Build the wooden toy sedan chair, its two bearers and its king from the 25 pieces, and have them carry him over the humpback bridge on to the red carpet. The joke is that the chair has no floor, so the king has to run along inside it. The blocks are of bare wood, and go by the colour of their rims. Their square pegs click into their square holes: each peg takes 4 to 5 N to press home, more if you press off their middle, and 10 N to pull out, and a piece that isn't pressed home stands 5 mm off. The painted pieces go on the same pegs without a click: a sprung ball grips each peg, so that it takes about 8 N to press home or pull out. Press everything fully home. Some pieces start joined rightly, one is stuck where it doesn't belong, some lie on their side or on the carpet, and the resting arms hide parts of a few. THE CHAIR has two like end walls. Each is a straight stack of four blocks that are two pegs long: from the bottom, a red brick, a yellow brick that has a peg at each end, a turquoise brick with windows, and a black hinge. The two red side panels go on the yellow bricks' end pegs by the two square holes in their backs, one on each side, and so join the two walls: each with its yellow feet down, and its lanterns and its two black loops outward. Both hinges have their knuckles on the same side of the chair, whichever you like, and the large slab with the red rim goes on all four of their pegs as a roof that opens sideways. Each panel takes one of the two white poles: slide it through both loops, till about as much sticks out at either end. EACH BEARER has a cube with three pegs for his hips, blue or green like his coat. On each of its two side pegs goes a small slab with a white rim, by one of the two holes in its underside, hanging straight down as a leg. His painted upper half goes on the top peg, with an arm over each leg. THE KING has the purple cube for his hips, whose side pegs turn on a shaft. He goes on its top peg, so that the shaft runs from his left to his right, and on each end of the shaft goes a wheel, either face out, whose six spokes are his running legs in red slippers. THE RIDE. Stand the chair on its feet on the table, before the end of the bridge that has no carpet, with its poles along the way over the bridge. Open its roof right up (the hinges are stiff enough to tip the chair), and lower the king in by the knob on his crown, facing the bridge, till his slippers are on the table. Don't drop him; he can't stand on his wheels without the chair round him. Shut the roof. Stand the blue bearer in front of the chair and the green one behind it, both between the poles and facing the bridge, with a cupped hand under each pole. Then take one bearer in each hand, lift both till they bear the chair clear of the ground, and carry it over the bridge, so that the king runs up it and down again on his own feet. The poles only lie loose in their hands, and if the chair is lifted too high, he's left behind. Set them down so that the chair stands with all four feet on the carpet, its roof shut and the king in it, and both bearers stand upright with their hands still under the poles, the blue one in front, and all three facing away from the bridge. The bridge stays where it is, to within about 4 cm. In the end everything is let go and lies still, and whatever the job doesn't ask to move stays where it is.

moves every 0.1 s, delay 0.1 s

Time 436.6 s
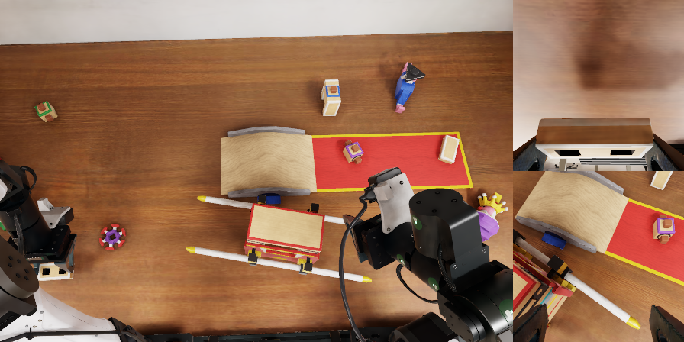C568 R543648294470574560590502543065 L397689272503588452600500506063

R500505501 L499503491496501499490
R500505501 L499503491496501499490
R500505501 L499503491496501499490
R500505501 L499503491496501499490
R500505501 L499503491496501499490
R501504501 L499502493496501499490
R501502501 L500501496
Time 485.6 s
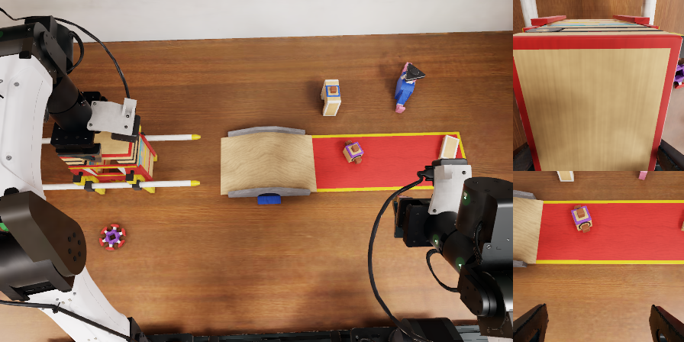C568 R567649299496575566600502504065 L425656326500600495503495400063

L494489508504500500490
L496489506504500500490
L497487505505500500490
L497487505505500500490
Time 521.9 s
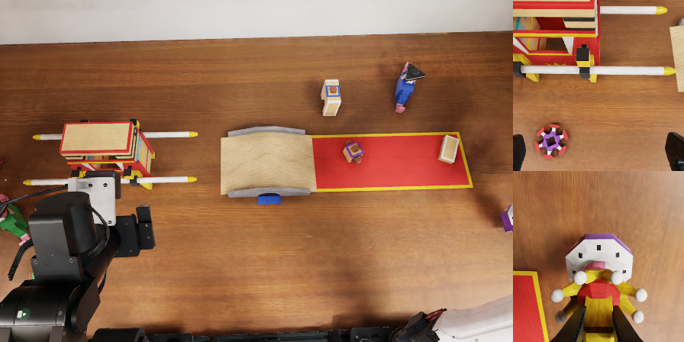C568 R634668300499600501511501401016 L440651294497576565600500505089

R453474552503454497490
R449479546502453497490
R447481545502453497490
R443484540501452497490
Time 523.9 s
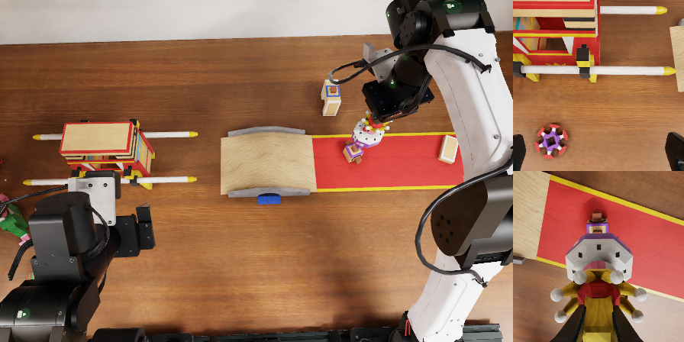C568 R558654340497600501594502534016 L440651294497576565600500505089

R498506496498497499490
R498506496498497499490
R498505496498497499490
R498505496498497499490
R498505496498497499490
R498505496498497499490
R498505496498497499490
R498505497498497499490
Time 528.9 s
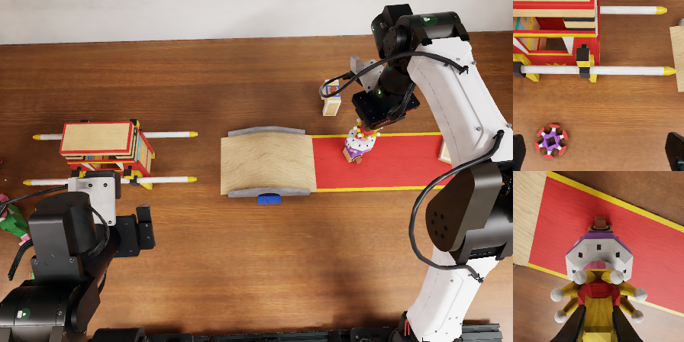C568 R556662341499600498592502539016 L440651294497576565600500505089

R500496500
R500497500502501501490
R501498501
R501498499
R501496499
R501496499
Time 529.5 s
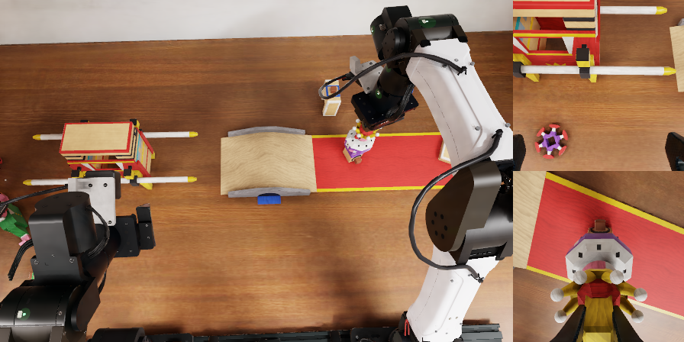C568 R556664341499600499592502539016 L440651294497576565600500505089

R501494500
R501494500
R501494500
R501494500
R501494500
R501494500
R501494500
R501494500
R501494500
R501494500
R501494500
R501495500
R500497500
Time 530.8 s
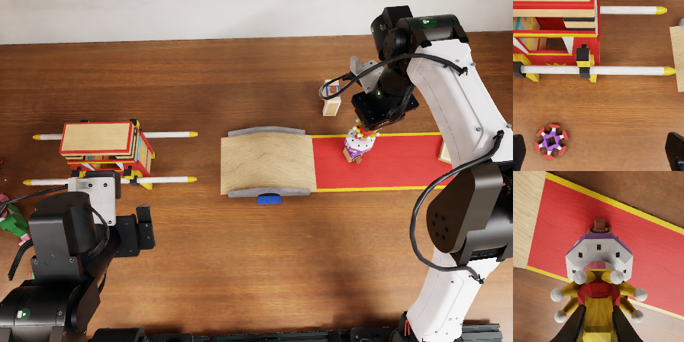C568 R556663341498600500592502539016 L440651294497576565600500505089

hold
hold
hold
R501501499
R500502499
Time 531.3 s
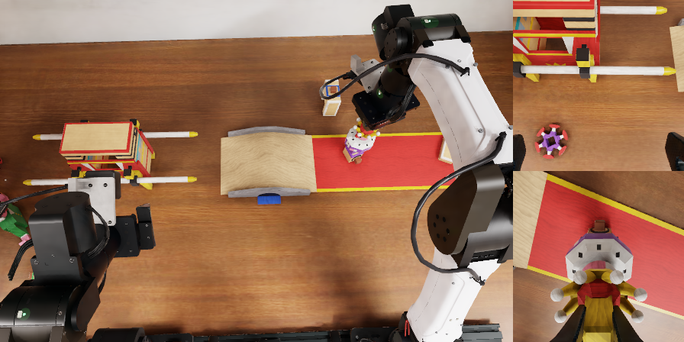C568 R556662341498600500592501539016 L440651294497576565600500505089

R500502499
R500501500
hold
hold
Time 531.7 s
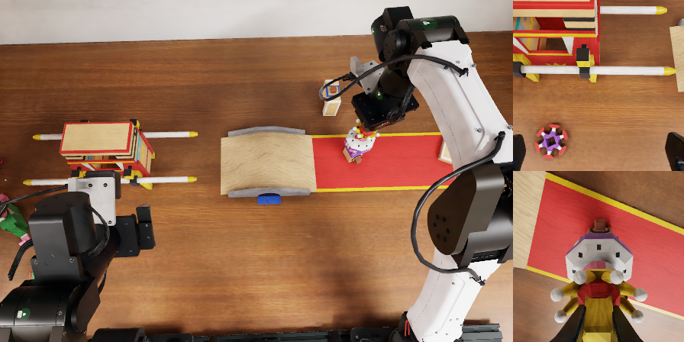C568 R556663341498600500592501539016 L440651294497576565600500505089

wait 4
R500501500
R500502500
R500503500
R500504500499500499490
R500505500
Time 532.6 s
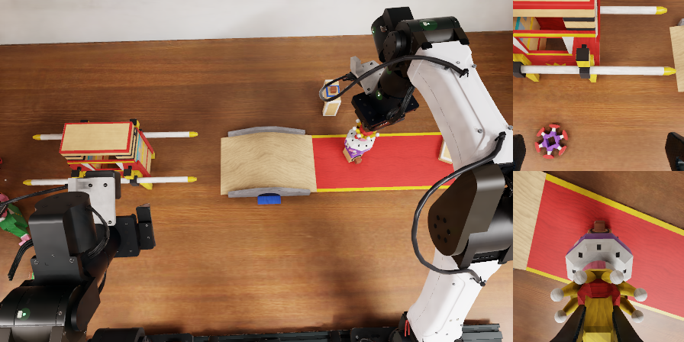C568 R556663341498600501592501539016 L440651294497576565600500505089

R500505500
R500507500
R500507500
R500507500
R500507500
R500508500
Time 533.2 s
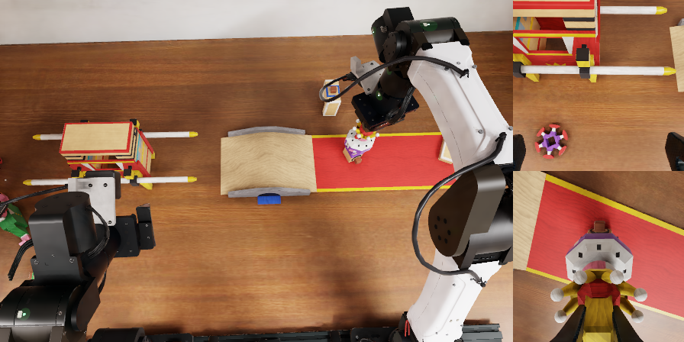C568 R556663341498600501592501538016 L440651294497576565600500505089

R500507500
R500507500
R500507500
R500507500
R500507500
R500507500
R500507500
R500507500
R500507500
R500507500
R500505498
R501503497497498500490
R502503497498500499490
R503504498498501499490
R502506497498500500490
R500508495497498500490
R499509494496499500490
R500511493495501501490
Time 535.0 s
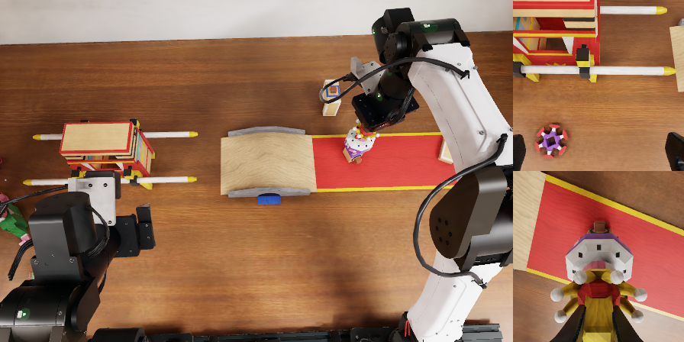C568 R556663341498600502592501538016 L440651294497576565600500505089

R501511494495501500490
R502512494496500499490
R501509497497499499490
R500505500
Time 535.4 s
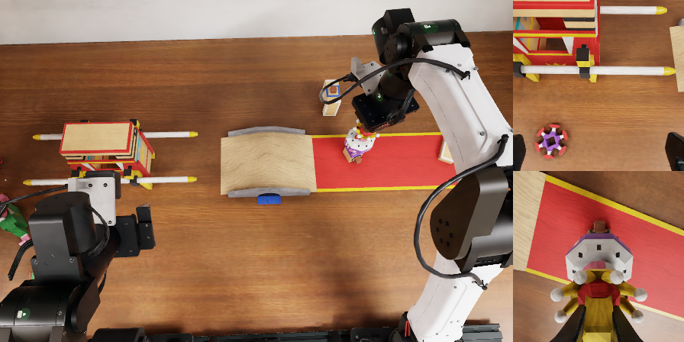C568 R556663341498600502592501538016 L440651294497576565600500505089

R500506500
R500506501
R500505501
R500505501
R500506501
R500506501
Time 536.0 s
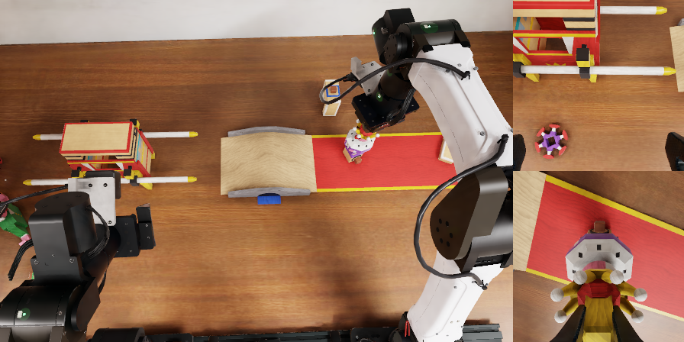C568 R556663341498600502592501538016 L440651294497576565600500505089

R500506500
R500506500
R500506500
R500506500
R500506500
R500505500
R500505500
R500505500
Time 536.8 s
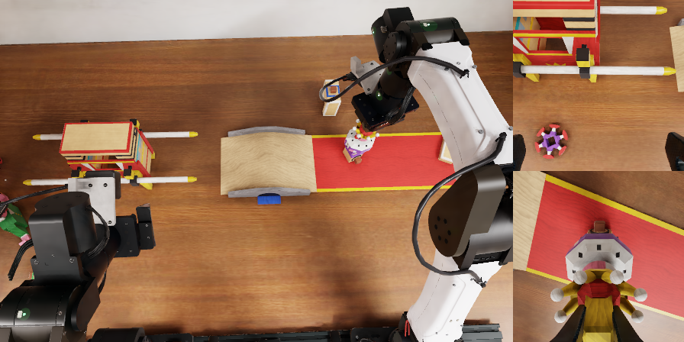C568 R556663341498600501592501538016 L440651294497576565600500505089

R500505500
R500505499
R500505499
R500497499499500500490
R500490499
R500480500
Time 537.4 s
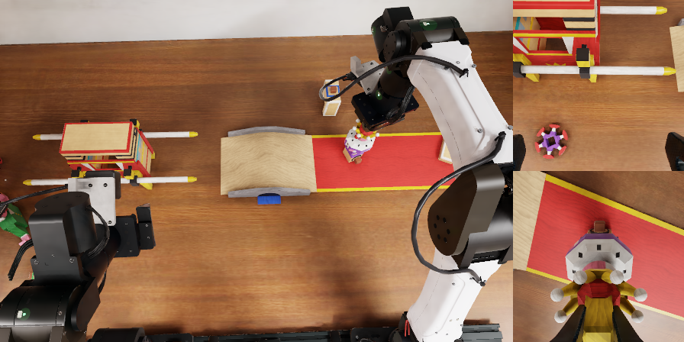C568 R556663341498600500592501538016 L440651294497576565600500505089

R500470499
R501466500505500501490
R502466500507500501490
R503475497506500501490
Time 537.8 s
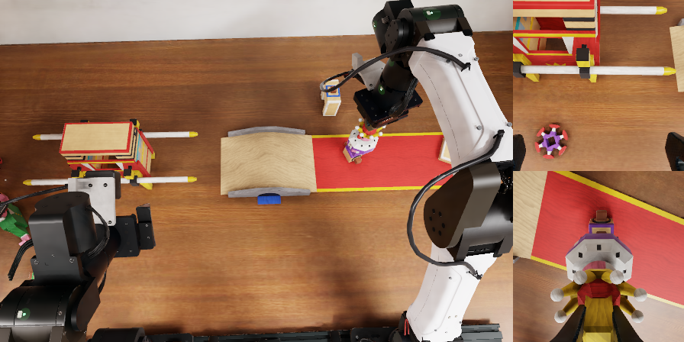C568 R556660339499600495592502538016 L440651294497576565600500505089

R502479497507499501490
R501481498507499501490
R502483496506499501490
R502483497507499501490
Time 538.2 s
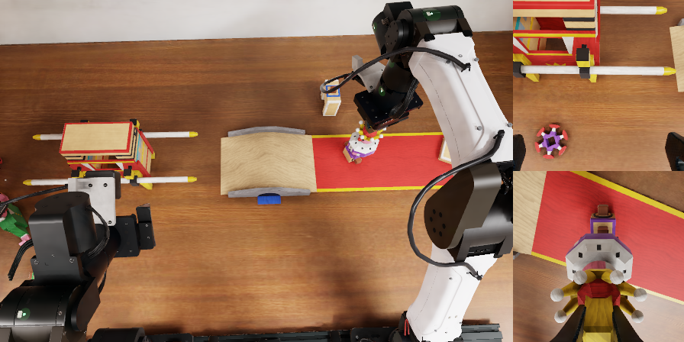C568 R556661338499600494592503538016 L440651294497576565600500505089

R501481498507499501490
R502479498507499501490
R502477499507499501490
R501477499507499501490
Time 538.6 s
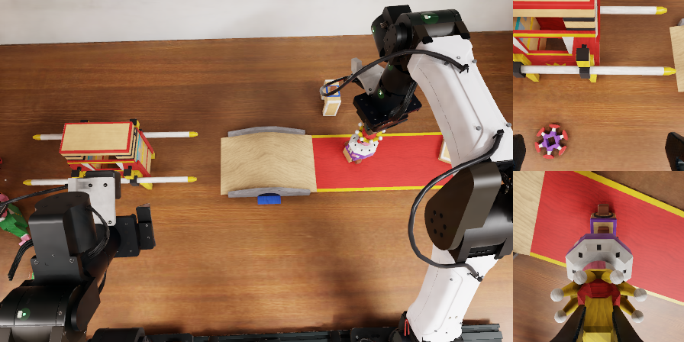C568 R556662338499600494592503538016 L440651294497576565600500505089

R501477499507499501490
R502477499507499501490
R502477499507499501490
R501477499507499501490
R501477499507499501490
R502477499507499501490
R502477499507499501490
R502477499507499501490
R502477499507499501490
R500500500500500500490
R500500500
R500503500
R500503501
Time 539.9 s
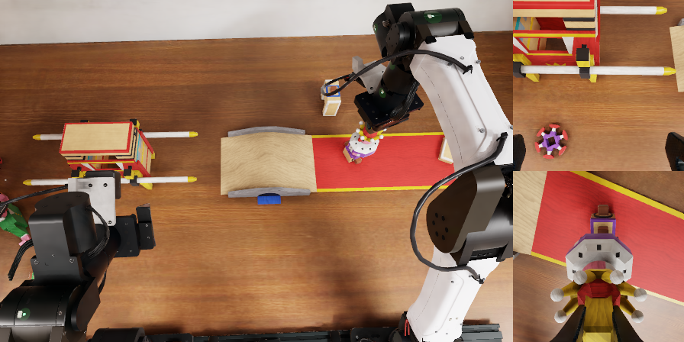C568 R556660338499600495592502539016 L440651294497576565600500505089

R499500505502500500490
R499496508504500501490
R499497508504500501490
R499498508504500501490
R499501507503500500490
R499503504
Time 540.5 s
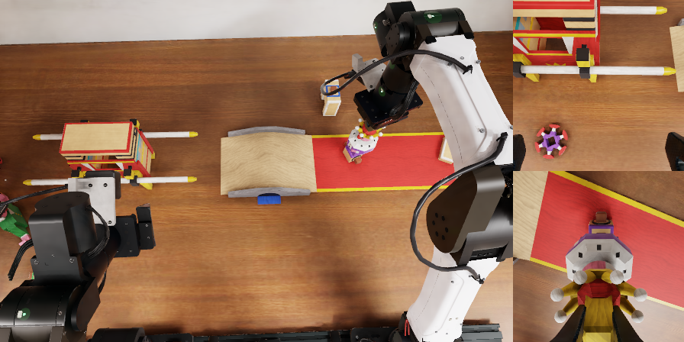C568 R556660340499600498592502539016 L440651294497576565600500505089

R500505502
R500506500
R499505499
R499504499
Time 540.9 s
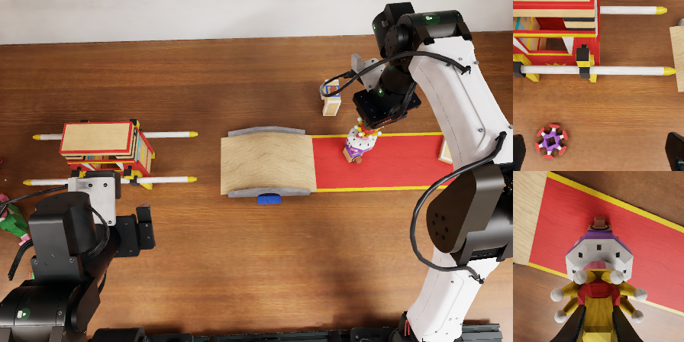C568 R556662341499600499592501539016 L440651294497576565600500505089

R499503500
hold
hold
hold
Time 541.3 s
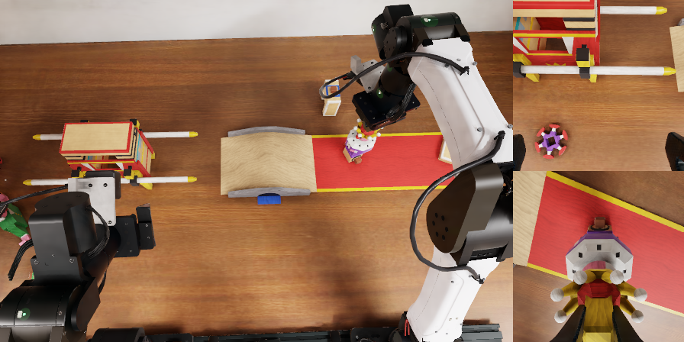C568 R556662341499600499592502539016 L440651294497576565600500505089

R499501500501501501490
R499502500
R499501499
R500499500
hold
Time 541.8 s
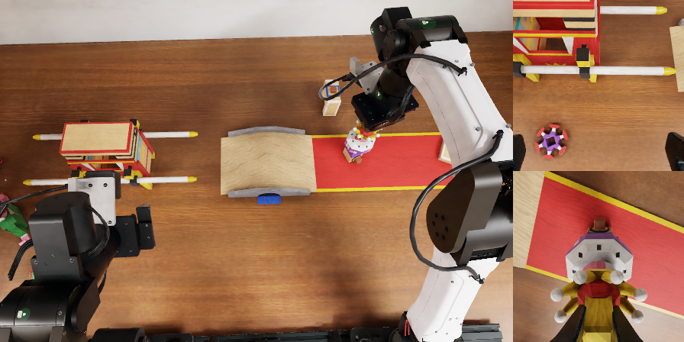C568 R556664341499600499592502539016 L440651294497576565600500505089

R500498500
R500497500
R500497500
R500497500
R500497500
R500497500
R499497500
R500497500
R500497500
R500497500
R500497500
R500497500
R499497500
R499497500
R500498500
R500499500
hold
R499499500
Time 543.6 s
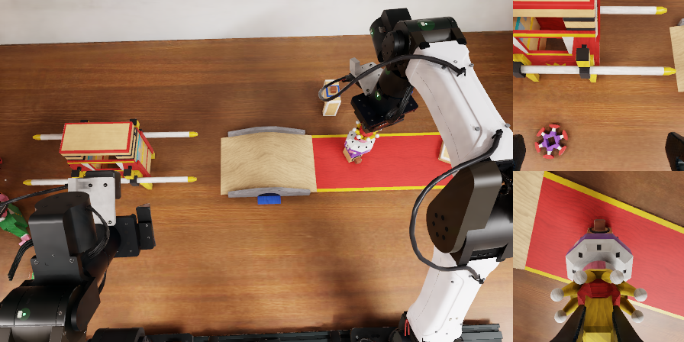C568 R556665341499600499592502539016 L440651294497576565600500505089

R499499500
hold
R500499500
R500500500
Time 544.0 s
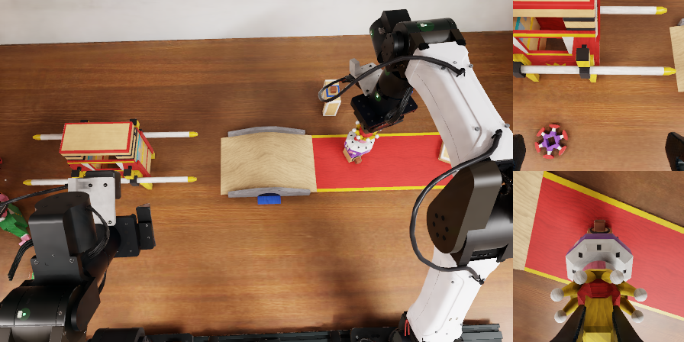C568 R556665341499600499592501538016 L440651294497576565600500505089

hold
hold
hold
hold
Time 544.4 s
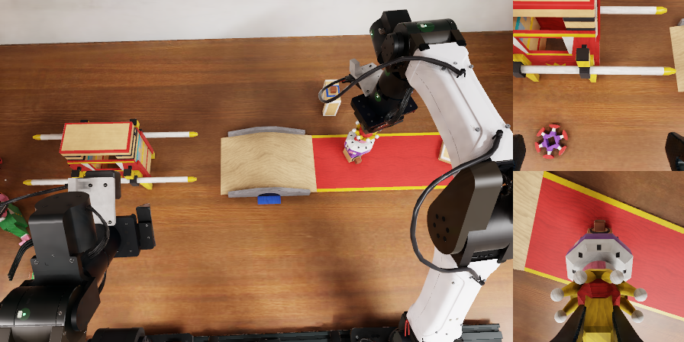C568 R556665341499600500592501538016 L440651294497576565600500505089

R500506499
R500513498498500500490
R500517496496500500490
R500521496494500499490
R500527493492500499490
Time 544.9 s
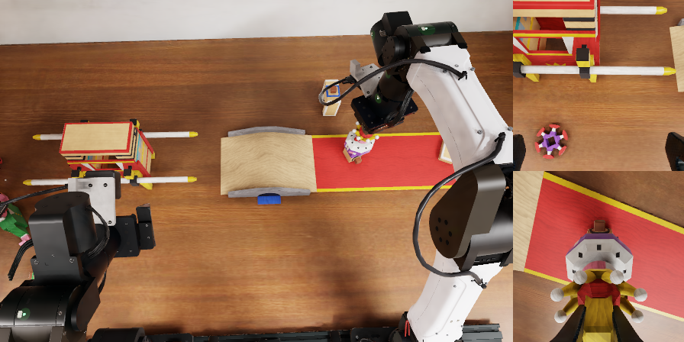C568 R556665340498600501592501538016 L440651294497576565600500505089

R501533491490500499490
R501538489487500498490
R501541486485500498490
R501540486485500498490
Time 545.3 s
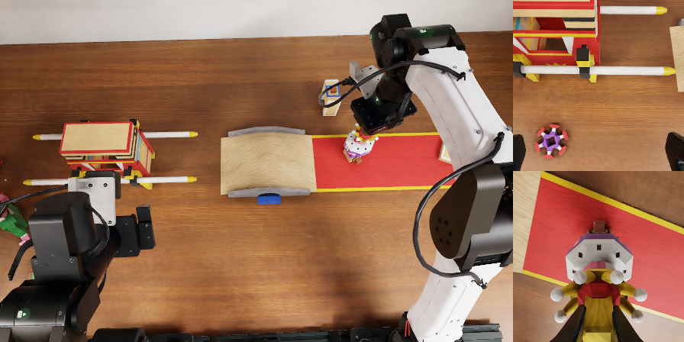C568 R556666340499600501592501538016 L440651294497576565600500505089

R501540486486500498490
R501529491490500499490
R500518496494500500490
R499512498496500500490
R499506500498500500490
R499506499
R499507499
R499507499
R499507499
R499507499
R499507499
R499507499
R499506499
R499506499
R499506500
R499506499
R499506499
R499506499
R496492501502504503490 L506494507499496492485
R492478503507508506490 L511488514498492485485
R481467506511519513490 L520478525496487474492
R472458509515528519490 L526473531495483467500
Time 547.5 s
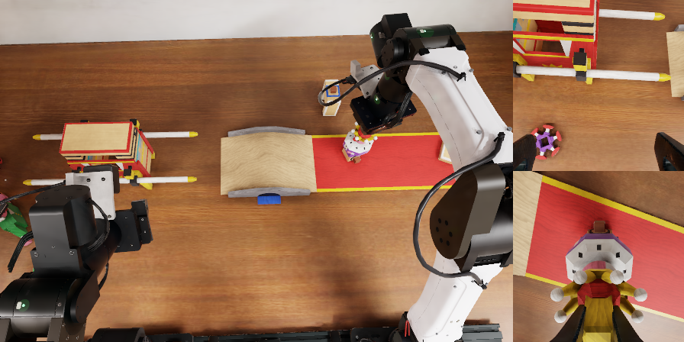C568 R555665341496600503594502534016 L442649296499577564599493510076

R465457508512535525490 L531472535493479462500
R462463505507537529490 L533474535491477460500
R459471502501537532490 L534475536489476459500
R456475500497537534490 L535478536487475459500
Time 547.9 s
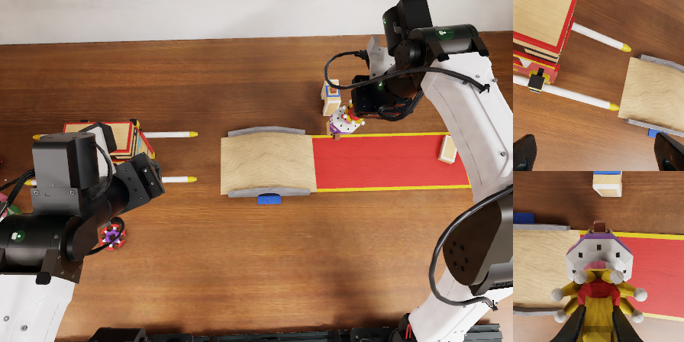C568 R548655345479595522598521502016 L449643308514580559588463530075

R455474498493535536490 L536483537485475460500
R455472496491534537490 L537485537483475461500
R456470494487532538490 L538489537480475462500
R456470492484530539490 L538491537478475463500
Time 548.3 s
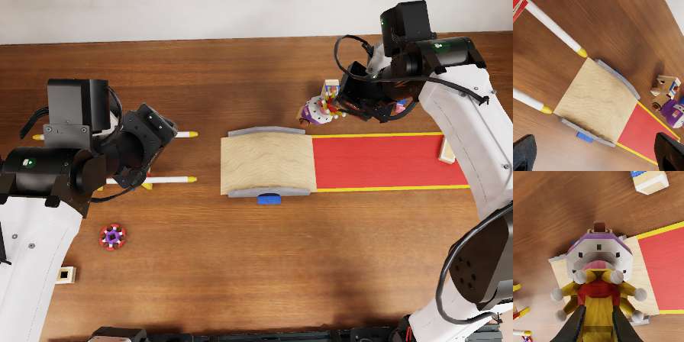C568 R536652346458586530580550467016 L459639321530580552559441556075

R457470490480528539490 L539496535477476465500
R458470487477525539490 L538499534476476467500
R460470485474522538490 L536502529477479471500
R461469483473519538490 L533504525478482474500
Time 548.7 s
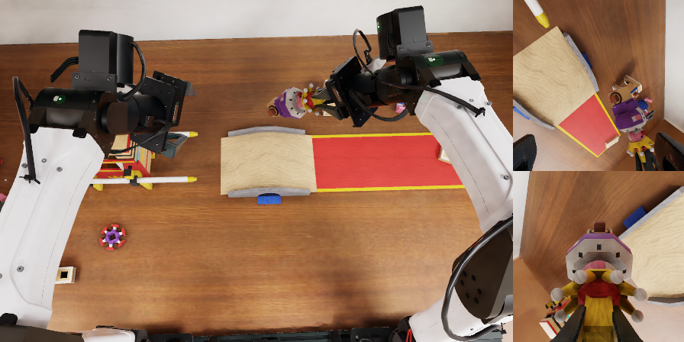C568 R525648345439572532543565437016 L469640333544578544523443579075

R466471482473515534490 L528506519483486480500
R470472480474512530490 L524507515487490485500
R475475482479508524490 L518504511492494490500
R480477484483505519490 L513501508496496494500
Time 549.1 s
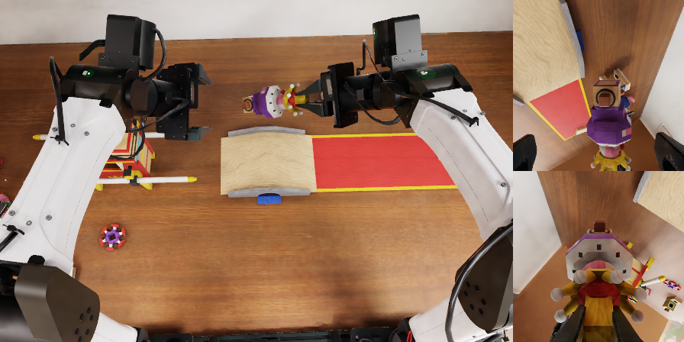C568 R517644342424558529511555417016 L477644339552577538502455589075

R485480487488502514490 L509498506499498496500
R488482489493500510490 L506497505500499497500
R490483491497499506490 L504498504
R492484492500498504490 L504498503
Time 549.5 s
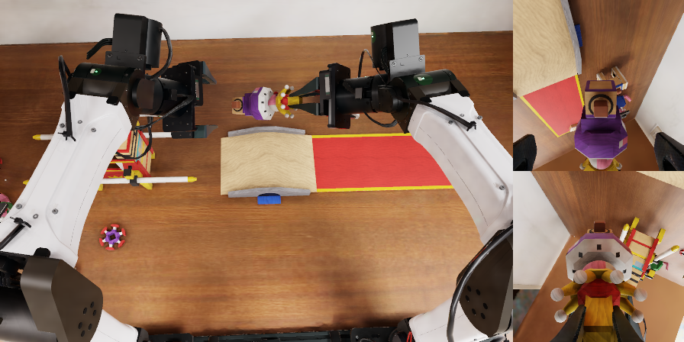C568 R514642340419553525499543410016 L478644340553576538498457590075

R493484493502497503490 L504498503
R493484494503497503490 L504498504
R494484494503497503490 L504498504
R494484494503497503490 L504498503
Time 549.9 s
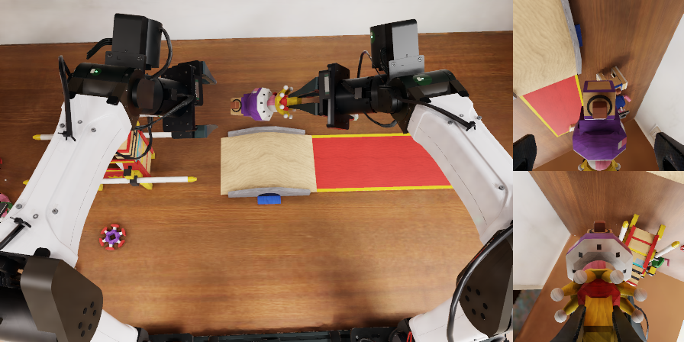C568 R513642340419552525499541409016 L478644340553576538498457590075

R494485494503497503490 L504498503
R494485494503497502490 L504498503
R494485494504497502490 L504498503
R494485495504497502490 L504498504
R494485495504497502490 L504498503
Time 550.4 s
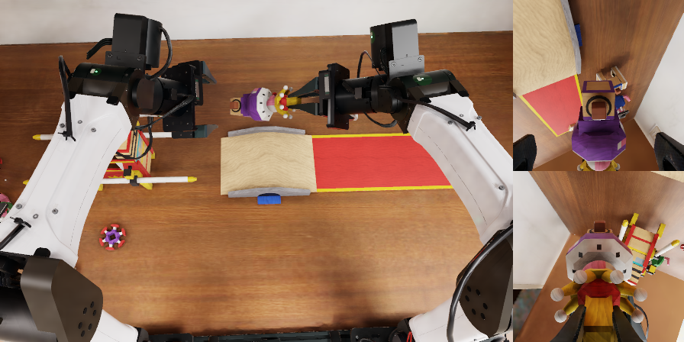C568 R513642340418552524499541409016 L478644340553576538498457590075

R494485495504497502490 L503499503
R494485495504497502490 L503499502
R494485495504497502490 L503499502
R495486495503498502490 L502499502
R496489497503498502490 L502499502
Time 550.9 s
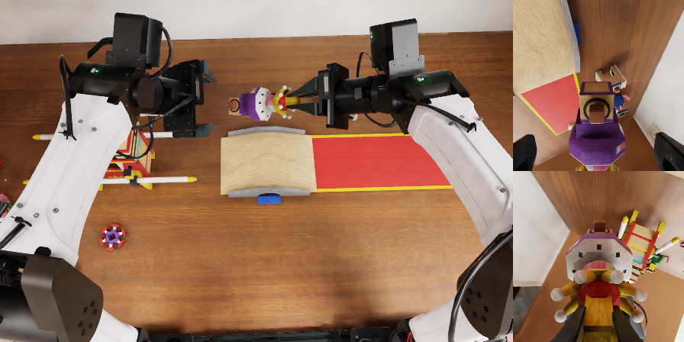C568 R512640339418551524499542409016 L479644340554576538498457590075

R498494499 L502499502
R499497500 L502499502
R499498501 L502499502
R499498501 L502499502
